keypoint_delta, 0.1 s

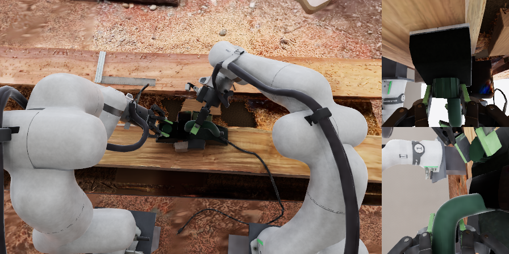R 28 973 353, -47 37 -80, 5 92 39, 31. L -81 1030 378, 79 59 -18, 23 0 97, 42. Camera 1112, 1 94 35, 100 -1 0

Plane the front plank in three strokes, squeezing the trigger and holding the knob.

R462492505495525514491468490 L465498501493495457511495536
